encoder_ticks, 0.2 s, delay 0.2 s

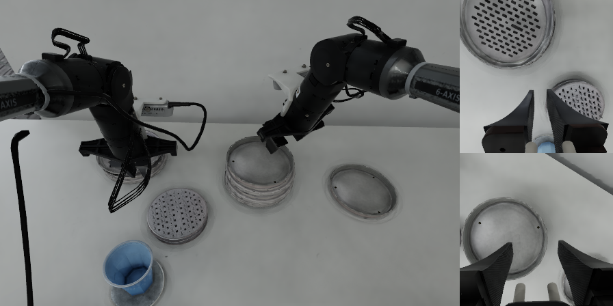R joints 27 119 -101 0 58 -5, 436 -80 118, 28 14 -95, 51 -86 3, 65. L joints -12 105 -77 0 57 -18, 375 212 88, 15 1 -99, 5 -100 0, 16. Camera 23 48 496, 70 -3 -71, -1 -100 3
2355,3406,903,2050,2707,1987,65,1906,3246,1171,2053,2698,1843,16

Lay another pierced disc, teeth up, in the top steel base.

2414,3319,1060,2040,2551,1848,66,1906,3246,1171,2053,2698,1843,16
